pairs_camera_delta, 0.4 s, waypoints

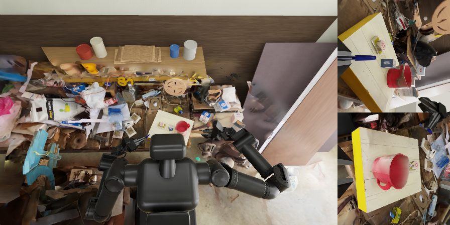R 249 147 1248, -72 5 69, 38 -80 46, 20. L -185 194 1273, 78 -32 53, 54 77 -33, 7. Camera 1321, 2 -49 -87

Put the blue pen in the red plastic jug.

R: position x=+0 y=+0 z=+0 grip=-1 | L: position x=+28 y=-19 z=-21 rotation rx=+10.0 ry=+8.0 rz=-24.2 grip=-7
